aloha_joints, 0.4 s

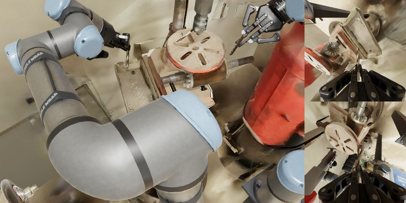R joints -102 -70 -105 -97 139 58, 345 -268 382, 15 74 -66, -92 -15 -37, 9. L joints -90 -110 -82 -76 53 -135, 635 -41 243, 4 -61 -80, 74 55 -39, 10. Camera -23 254 907, 50 -31 -81, -52 -85 0
[-1.576, -1.918, -1.424, -1.321, 0.918, -2.351, 0.12, -1.788, -1.217, -1.835, -1.685, 2.421, 1.020, 0.11]

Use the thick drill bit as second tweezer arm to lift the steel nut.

[-1.749, -2.170, -1.222, -1.399, 1.362, -2.942, 0.00, -1.287, -0.954, -1.993, -1.420, 1.948, 1.128, 0.00]
